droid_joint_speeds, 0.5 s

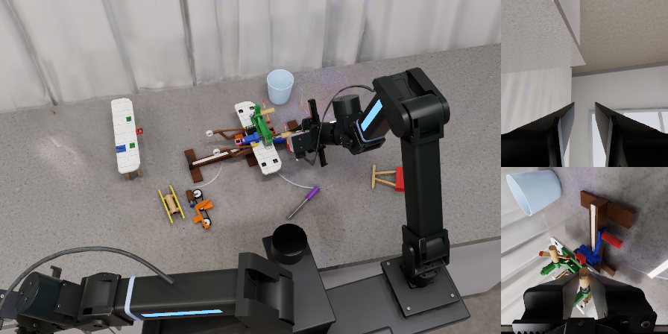R joints 3 125 50 33 -32 -88, 443 -140 102, 59 56 -58, -70 -1 -71, 14. L joints 72 43 24 -21 0 0, 84 499 261, 23 72 -65, -95 32 1, 22. Camera -237 174 1146, 50 -14 -85, -28 -96 0

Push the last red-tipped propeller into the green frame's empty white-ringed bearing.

[0.08, 0.00, -0.01, 0.04, 0.06, 0.06, 0.91, 0.00, 0.00, 0.00, 0.00, 0.00, 0.00, 0.75]
